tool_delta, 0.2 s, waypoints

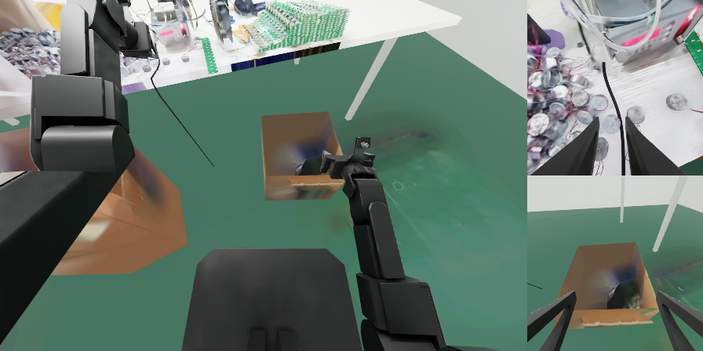R 249 437 334, 0 35 94, 100 1 0, 99. L -357 256 588, -1 76 65, 100 0 2, 31. Base. Camera 289, 0 87 50, 100 0 0

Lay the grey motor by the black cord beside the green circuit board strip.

L494499509500501500501 B499500500
